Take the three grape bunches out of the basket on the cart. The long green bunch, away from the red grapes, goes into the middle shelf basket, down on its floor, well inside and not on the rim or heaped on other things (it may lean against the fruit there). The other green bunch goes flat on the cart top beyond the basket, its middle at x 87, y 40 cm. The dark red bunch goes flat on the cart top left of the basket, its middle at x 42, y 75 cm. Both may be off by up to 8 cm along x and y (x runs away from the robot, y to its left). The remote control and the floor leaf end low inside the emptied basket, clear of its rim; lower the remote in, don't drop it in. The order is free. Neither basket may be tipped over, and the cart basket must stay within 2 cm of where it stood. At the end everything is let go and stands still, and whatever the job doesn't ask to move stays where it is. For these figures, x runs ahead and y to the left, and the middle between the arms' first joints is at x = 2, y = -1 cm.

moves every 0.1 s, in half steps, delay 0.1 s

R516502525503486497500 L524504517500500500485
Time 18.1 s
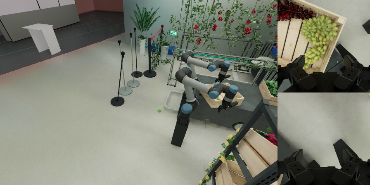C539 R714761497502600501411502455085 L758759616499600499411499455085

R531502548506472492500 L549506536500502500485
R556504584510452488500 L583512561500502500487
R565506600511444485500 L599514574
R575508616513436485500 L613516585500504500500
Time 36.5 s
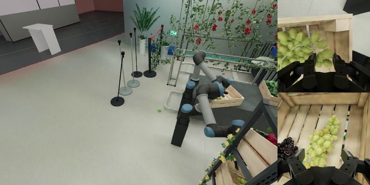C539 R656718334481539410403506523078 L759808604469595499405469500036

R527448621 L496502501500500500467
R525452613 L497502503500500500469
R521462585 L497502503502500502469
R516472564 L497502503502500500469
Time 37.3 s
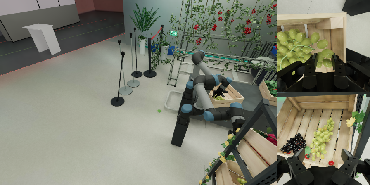C539 R662705363481538410403506523078 L757803605468595499405468498031

L502406502
L508398498500502498490
L507392496
L508390498
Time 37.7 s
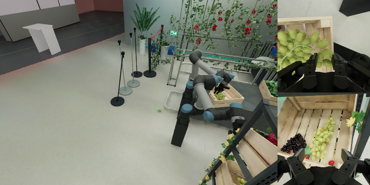C539 R662705363481538410403506523078 L757787606468595499405468498031

L504400499500502500490
L504408499
L502446500
L502474500
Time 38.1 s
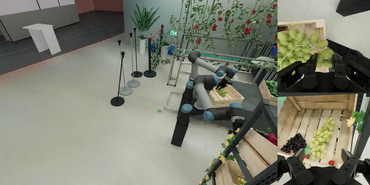C539 R662705363481538410403506523078 L758770605468595500405468499031

hold
L500496500
L500496500
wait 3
L530498497
L560498495
L603498493
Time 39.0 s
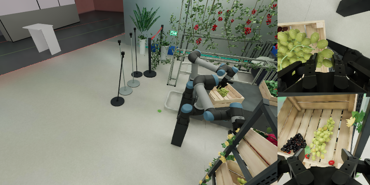C539 R662705363481538410403506523078 L761768605468595500405468499030

L621500491
L636500492
L636502492
L638500492
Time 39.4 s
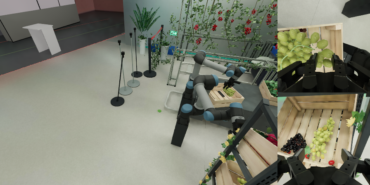C539 R662705363481538410403506523078 L783767604469595499405469499030

L638502492
L638502492
L638504492
L638504492
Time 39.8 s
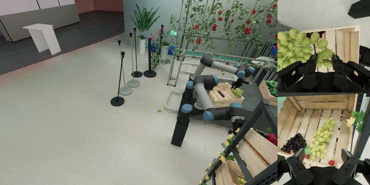C539 R662705363481538410403506523078 L808767602469595499405469499030

L638504492
L638504494
L638504492
L636508492
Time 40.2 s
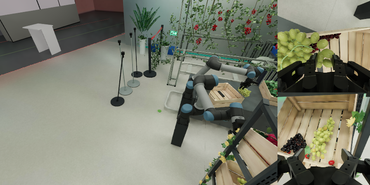C539 R662705363481538410403506523078 L833766600469595499405469499030

L636512492
L626536494
L616558495
L584590498
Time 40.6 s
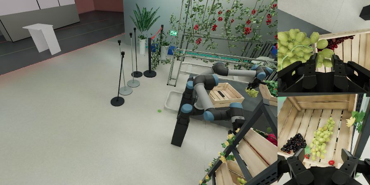C539 R662705363481538410403506523078 L856769598469595499405469499030

L559604499
L533618501
L523622501
L515620503
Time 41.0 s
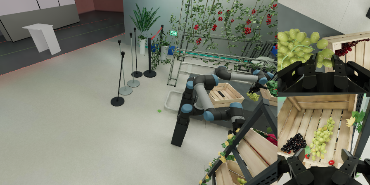C539 R662705363481538410403506523078 L867783598469595499405469499030

L513614503
L511586502
L505564503
L501546504
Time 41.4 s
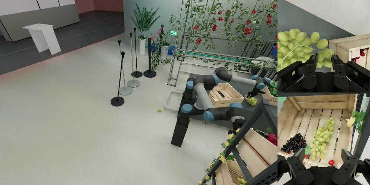C539 R662705363481538410403506523078 L869802597469595499405469499030

L499546504
L498532502
L498522502
L499514504
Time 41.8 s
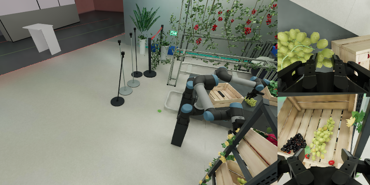C539 R662705363481538410403506523078 L870807597469595499405469499030

L498514502
L498512502
L498508502
L498504502
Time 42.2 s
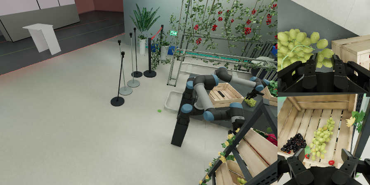C539 R662705363481538410403506523078 L869808598468595500405468499030

hold
hold
L500500500498500500526
L500500500498500500526
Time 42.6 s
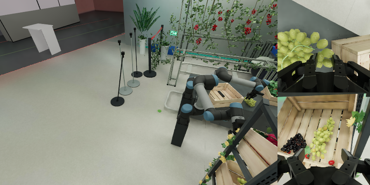C539 R662705363481538410403506523078 L869808598468595500405468499030

L500500500500500500526
L500498500500500500517
L504468499
L508436498
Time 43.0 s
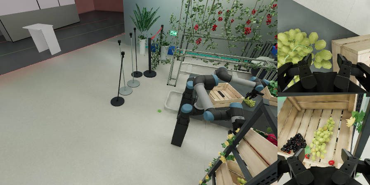C539 R662705363481538410403506523078 L869808598468595499405468499056

L500406500500492500500
L490400502498482500500
L462416504496460501500
L442432505494444501500
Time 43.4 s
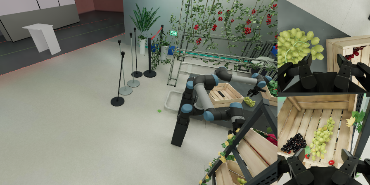C539 R662705363481538410403506523078 L868794598467594496406467492056

L422450507495432503500
L421454505495432503500
L418468508495432503500
L417474506495432503500
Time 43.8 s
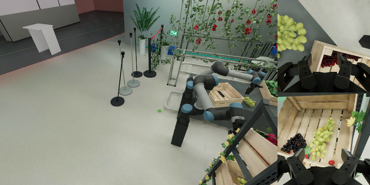C539 R662705363481538410403506523078 L855787599469593481417464457056

L418482508495432503500
L420488508495430503500
L420496508495430503500
L420500508495430503500
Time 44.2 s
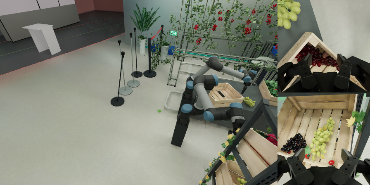C539 R662705363481538410403506523078 L840786600478592466444460427056

L418506508495432503500
L418510510495432503500
L422512507494436501500
L428512506494438501500
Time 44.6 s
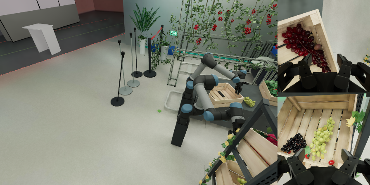C539 R662705363481538410403506523078 L825789602493590457481457412056

L443506502494452501500
L457504501497464503500
L479496499498484500500
L491494498500494498500
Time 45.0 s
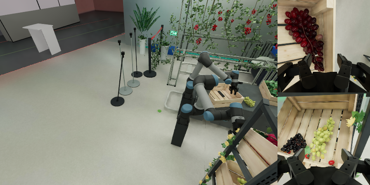C539 R662705363481538410403506523078 L815792603504589455508455411056

L502492498
L500492498
L500492498
L500492498
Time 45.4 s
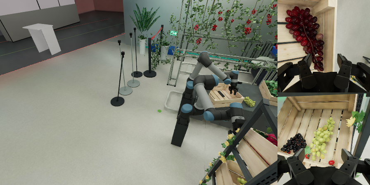C539 R662705363481538410403506523078 L815792603505589455509454411056

L500496498
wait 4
L510528500500498500500
L521558501500494500500
L529590502500492502500
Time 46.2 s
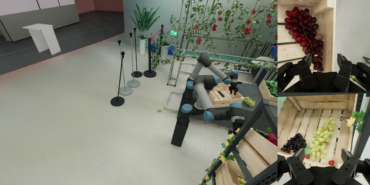C539 R662705363481538410403506523078 L815791602506589454509454412056

L529598502500492502500
L519588494
L510572488
L500554490
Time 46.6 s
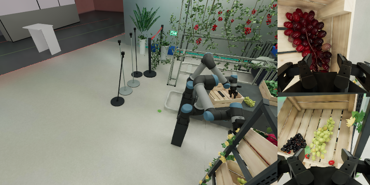C539 R662705363481538410403506523078 L820808601508589455512454412056

L499548496
L498530502
L498518502
L496508511
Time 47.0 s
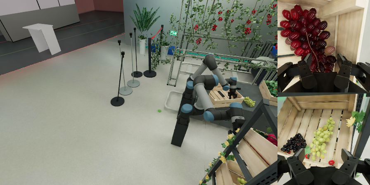C539 R662705363481538410403506523078 L821814600508589455513454412056

L495508522
L494508530
L494508530
L491484516
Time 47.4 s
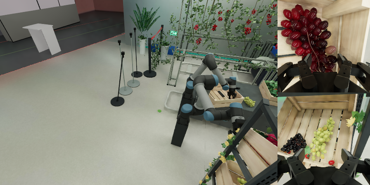C539 R662705363481538410403506523078 L820815603508589455513454412056

L491462504
L488446494
L490444492
L494464493
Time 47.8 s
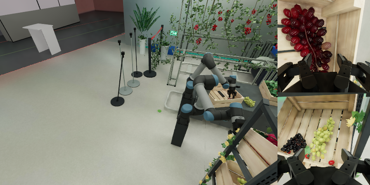C539 R662705363481538410403506523078 L818808604507589455513454412056

L500482498
hold
hold
L498518490
L492538481500502500500
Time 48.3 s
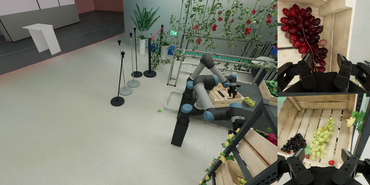C539 R662705363481538410403506523078 L818805603507589455513454412056

L492550481
L495546489
L499544496
L498544498
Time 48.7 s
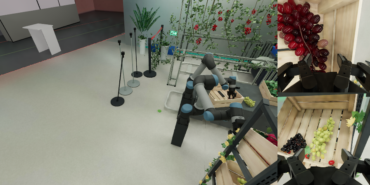C539 R662705363481538410403506523078 L817812600507589455512454412056

L498542500
L498540500
L496530501
L496520501
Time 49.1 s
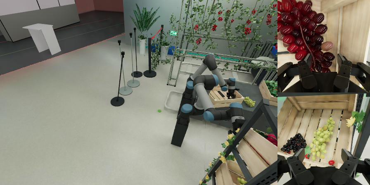C539 R662705363481538410403506523078 L817817600507589455512454412056

L496510501500500500460
L498508500500500502460
L496508501500500502460
L496508501500500502460
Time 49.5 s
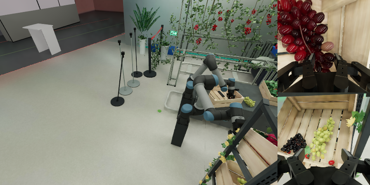C539 R662705363481538410403506523078 L817819600507589455512454412040

L496508501500500500461
L498506500500500502461
L498506500500500502462
L498506500
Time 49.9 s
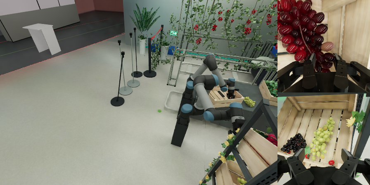C539 R662705363481538410403506523078 L817819600508589454512454412038

L498506500
L496506501
L498504500
L490482502
L484458503
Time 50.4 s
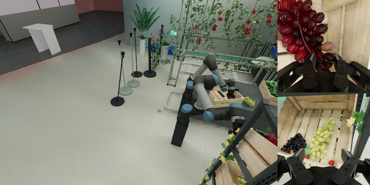C539 R662705363481538410403506523078 L817819600507589454512454412038

L482432504
L488424501
L494410499
L500400498
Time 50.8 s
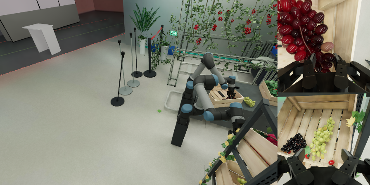C539 R662705363481538410403506523078 L814808601506589455512454412037

L502386498
L503380497
L502390498
L504402499
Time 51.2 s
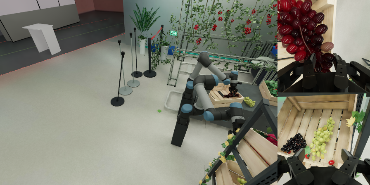C539 R662705363481538410403506523078 L814792601506589455512454412037

L502442500
L504470499
L502492500
L502492500
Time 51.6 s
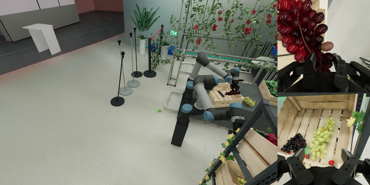C539 R662705363481538410403506523078 L814781601506589455512454412037

L502494500
L502494500
L502494500
L500496500
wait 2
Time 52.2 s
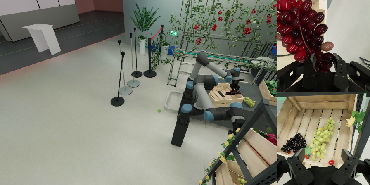C539 R662705363481538410403506523078 L814780600507589455512454412037

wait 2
L503498530
L503498561
L506496601
L506494620
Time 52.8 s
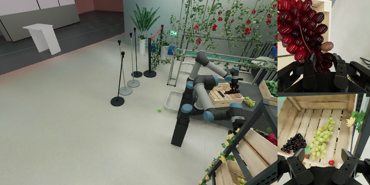C539 R662705363481538410403506523078 L814780607507589455512454412037

L508494636
L508492638
L510494637
L510494637
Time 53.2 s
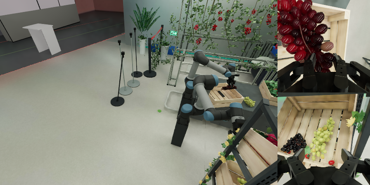C539 R662705363481538410403506523078 L816778631507589455512454412037

L510498635
L510498635
L510498637
L510498637
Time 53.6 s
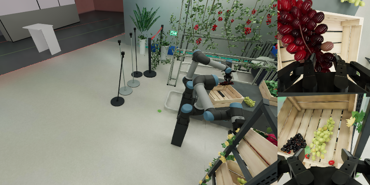C539 R662705363481538410403506523078 L817777656507589455512454412037

L510498637
L510500637
L508502638
L508506638
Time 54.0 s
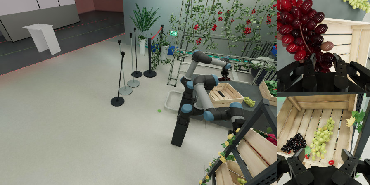C539 R662705363481538410403506523078 L819776677507589455512454412037

L508518636
L510528635
L507548621
L506560609
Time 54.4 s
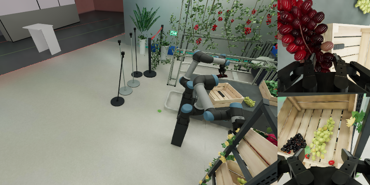C539 R662705363481538410403506523078 L820778702507589455512454412037

L503586577
L504602556
L502618526
L499622513
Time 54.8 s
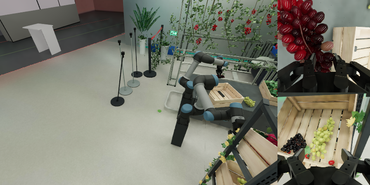C539 R662705363481538410403506523078 L821790717507589455512454412037

L496616501
L496610501
L498584500
L496562501
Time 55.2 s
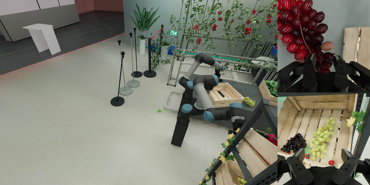C539 R662705363481538410403506523078 L822811719508589455512454412037

L496544501
L496542499
L496530499
L496518499
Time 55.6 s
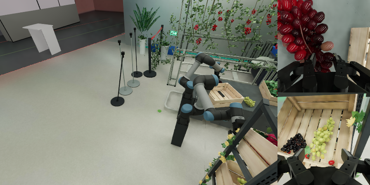C539 R662705363481538410403506523078 L822818719508589455512454412037

L496510499
L496510499
L496508501
L498504500
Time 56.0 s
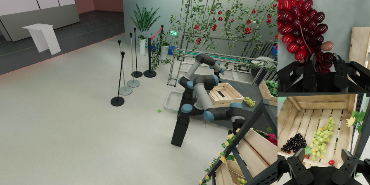C539 R662705363481538410403506523078 L822820719507589455512454412037

hold
hold
hold
L500500500500500500516
L500500500500500500516
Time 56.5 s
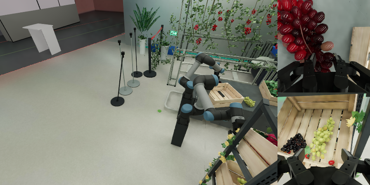C539 R662705363481538410403506523078 L821820719507589454512454412037

L500498500500500500516
L498498500500500500510
L498474509
L497448515
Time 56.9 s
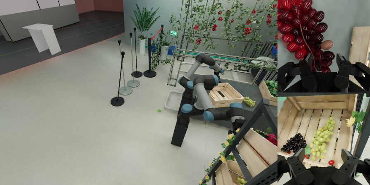C539 R662705363481538410403506523078 L821820719507589454512454412052

L489420525
L480412529
L450404542504498499500
L425402552506496499500
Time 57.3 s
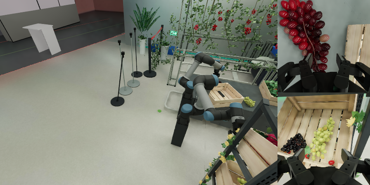C539 R662705363481538410403506523078 L818808723506589454513454412052

L390428559510494500527
L374456561515492501527
L361486558517492504525
L361494558517490504512
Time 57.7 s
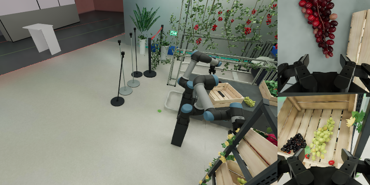C539 R662705363481538410403506523078 L798798733506591460517460410073

L361502556517492504500
L359502556517490502500
L361502556517492502500
L359502556517490502500
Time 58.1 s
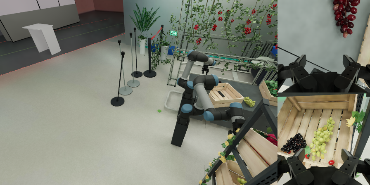C539 R662705363481538410403506523078 L772799743505595470523470407079

L360504554519490502500
L358506552517490502500
L357512546517490502500
L355516541515490503500
